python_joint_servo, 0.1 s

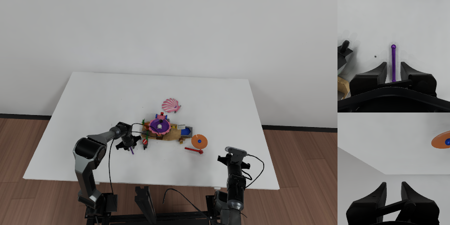R joints -16 34 -15 -1 22 2, 207 -362 175, 77 -26 -58, 29 96 -5, 23. L joints -25 108 -59 -2 45 -47, 301 180 27, 0 0 -100, -46 89 -1, 22. Camera -156 -22 1053, 57 -2 -82, 1 -100 3
right.servo_j([-0.275, 0.597, -0.257, -0.023, 0.379, 0.031])
right.gripper.move(0.023)
left.servo_j([-0.431, 1.893, -1.028, -0.029, 0.784, -0.821])
left.gripper.move(0.022)

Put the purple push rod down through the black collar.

left.servo_j([-0.435, 1.912, -1.017, -0.031, 0.755, -0.818])
left.gripper.move(0.021)
